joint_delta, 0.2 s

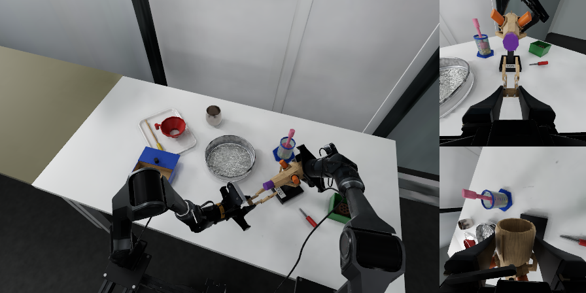R joints 10 103 -72 29 41 33, 417 -164 140, 37 35 -86, -58 -64 -51, 64. L joints -55 109 -32 -15 -49 5, 268 -25 71, 66 -61 -45, -68 -73 0, 29. Camera -109 -50 928, 55 19 -82, 33 -95 -1

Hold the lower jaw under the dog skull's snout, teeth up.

R499507498504504501488 L500500500500500500489
